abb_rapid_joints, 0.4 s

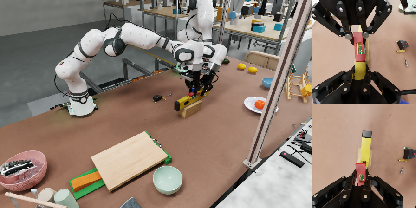R joints 39 46 19 -69 -15 115 142, 472 69 158, 1 0 -100, -99 -13 -1, 32. L joints -27 17 -8 -130 -66 153 114, 462 155 117, 2 -56 -83, -100 -1 -2, 33. Camera 1270 -850 857, -67 51 -55, 61 79 -1
T_ROB_R: MoveAbsJ [39.0,46.4,18.7,-69.5,-15.1,115.3,141.8], vmax, fine, tool0;
T_ROB_R: g_MoveTo 32.0;
T_ROB_L: MoveAbsJ [-26.8,16.8,-7.8,-130.0,-65.7,153.1,114.1], vmax, fine, tool0;
T_ROB_L: g_MoveTo 33.5;

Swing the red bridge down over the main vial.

T_ROB_R: MoveAbsJ [39.0,47.0,18.5,-68.5,-15.0,114.7,142.0], vmax, fine, tool0;
T_ROB_R: g_MoveTo 0.5;
T_ROB_L: MoveAbsJ [-26.8,16.8,-7.9,-130.0,-65.6,153.2,114.1], vmax, fine, tool0;
T_ROB_L: g_MoveTo 0.2;
